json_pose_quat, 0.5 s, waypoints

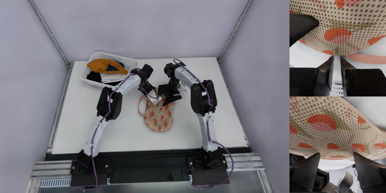R 375 -98 49, -19 20 -96, -94 -33 12, 75. L 464 -15 18, 6 -37 -93, -55 76 -34, 11. Camera -163 19 953, 53 -1 -85, -3 -100 -1
{"right": {"position": [0.375, -0.098, 0.049], "rotation": [0.025, -0.805, 0.577, 0.136], "gripper": 0.075}, "left": {"position": [0.464, -0.015, 0.018], "rotation": [0.026, 0.287, -0.938, 0.191], "gripper": 0.011}}

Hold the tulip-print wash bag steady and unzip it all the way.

{"right": {"position": [0.368, -0.109, 0.022], "rotation": [-0.016, -0.804, 0.579, 0.132]}, "left": {"position": [0.424, 0.014, -0.004], "rotation": [0.090, 0.400, -0.902, 0.134], "gripper": 0.000}}
